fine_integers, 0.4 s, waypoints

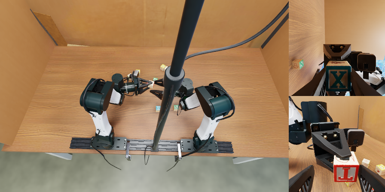R 289 7 169, 22 97 -1, 97 -23 -2, 60. L 302 28 170, 18 -98 -1, 2 0 100, 29. Camera -196 30 930, 49 3 -87, 3 -100 -1
28867,654,16859,-13941,-10857,-13513,5978,30166,2763,17005,15716,1594,1328,2911

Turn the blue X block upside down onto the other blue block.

30012,983,17067,-14074,-10725,-13785,5949,30183,2723,16949,15786,1634,1309,0
